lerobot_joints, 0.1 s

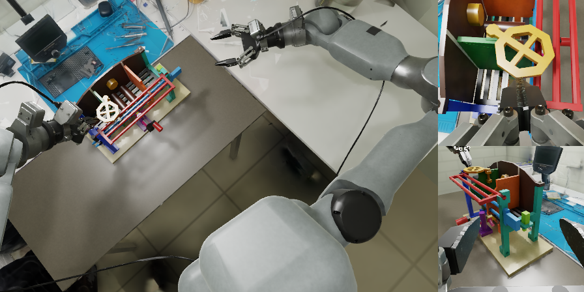R joints -138 -14 86 85 88 16 -58, 530 -234 214, 40 90 -17, 91 -40 0, 80. L joints -67 -38 101 -93 -77 29 46, 534 139 200, 21 -55 -81, -94 -35 0, 0. Camera 98 34 1074, 22 -14 -96, -55 -84 0
{"right_j1.pos": -137.9, "right_j2.pos": -13.5, "right_j3.pos": 86.3, "right_j4.pos": 84.7, "right_j5.pos": 87.9, "right_j6.pos": 15.9, "right_j7.pos": -57.7, "right_grip.pos": 80, "left_j1.pos": -66.7, "left_j2.pos": -38.3, "left_j3.pos": 101.0, "left_j4.pos": -93.3, "left_j5.pos": -77.3, "left_j6.pos": 29.3, "left_j7.pos": 45.8, "left_grip.pos": 0}

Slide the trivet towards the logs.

{"right_j1.pos": -137.9, "right_j2.pos": -13.5, "right_j3.pos": 86.3, "right_j4.pos": 84.7, "right_j5.pos": 87.9, "right_j6.pos": 15.9, "right_j7.pos": -57.7, "right_grip.pos": 80, "left_j1.pos": -70.1, "left_j2.pos": -39.7, "left_j3.pos": 104.3, "left_j4.pos": -96.5, "left_j5.pos": -82.8, "left_j6.pos": 29.9, "left_j7.pos": 40.6, "left_grip.pos": 0}
